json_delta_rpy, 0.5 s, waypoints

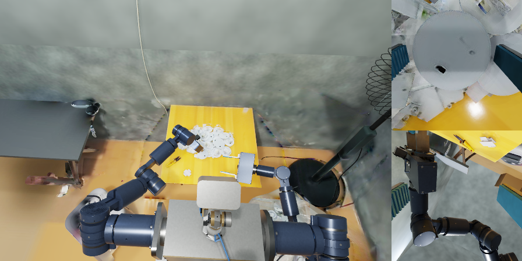R 419 -80 140, 23 95 -19, -90 13 -42, 81. L 586 73 41, 24 -34 -91, -73 -68 6, 80. Camera -151 49 1312, 56 3 -83, 5 -100 0

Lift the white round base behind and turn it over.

{"right": {"position": {"x": 0.1, "y": -0.2, "z": -0.1}, "rotation": {"roll": -0.1, "pitch": 0.0, "yaw": 0.0}, "grip": 0.89}, "left": {"position": {"x": -0.9, "y": -3.3, "z": -1.5}, "rotation": {"roll": -0.2, "pitch": 0.1, "yaw": -0.3}, "grip": 0.80}}
